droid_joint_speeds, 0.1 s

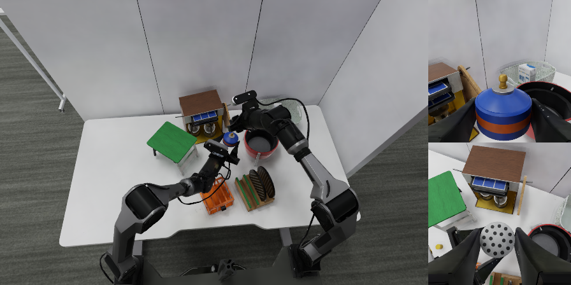R joints 28 97 -101 1 57 1, 408 -90 323, 57 34 -75, 45 -89 -6, 37. L joints -46 116 -64 -23 -43 20, 406 -72 192, 83 -54 -13, -55 -83 -6, 58. Camera -97 25 1035, 51 -4 -86, -6 -100 0

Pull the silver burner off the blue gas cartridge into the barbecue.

[-0.14, 0.10, 0.02, -0.02, 0.10, 0.04, 1.00, 0.18, -0.19, 0.32, 0.27, -0.17, -0.23, 0.83]
